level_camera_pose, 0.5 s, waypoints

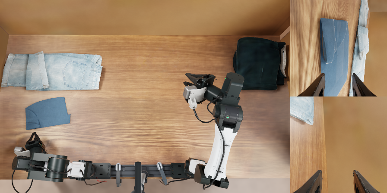R 172 924 328, -68 39 61, 10 -78 61, 35. L -529 1322 166, -30 43 85, -10 -90 42, 30. Camera 1388, 1 96 27, 100 -1 0
R543731332432539561510422561035 L368831291470543585490410542030

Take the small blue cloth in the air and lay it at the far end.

R543731332432540562511422562035 L370818287471540587496409541030
